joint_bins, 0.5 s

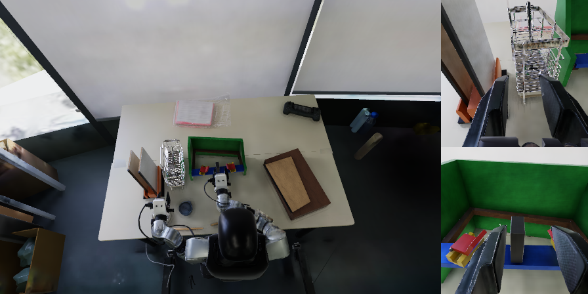R joints -40 0 49 -6 35 26 -66, 352 52 146, 99 5 -12, 6 -100 2, 39. L joints -6 7 57 -49 15 56 -67, 244 299 155, 98 3 -21, 1 -100 -7, 29. Camera -99 42 1175, 49 0 -87, -3 -100 -2

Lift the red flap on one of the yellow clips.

120 92 146 120 122 156 134 94 128 128 128 128 128 128 128 92
